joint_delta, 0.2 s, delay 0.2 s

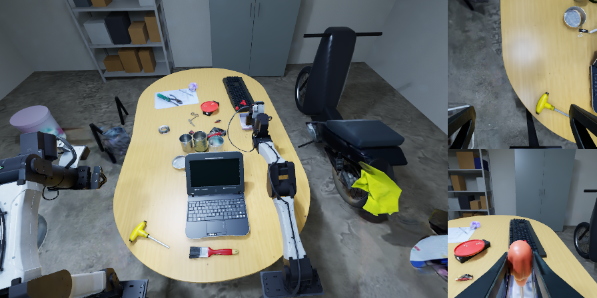R joints 4 159 138 25 1 -1, 756 -265 212, 100 5 7, 5 -100 1, 25. L joints 13 77 99 -84 6 12, 274 358 318, 48 1 -88, 0 -100 -1, 98. Camera -110 -66 873, 67 -3 -75, -5 -100 0

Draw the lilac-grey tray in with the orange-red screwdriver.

R493415366539494508475 L500500500500500500501
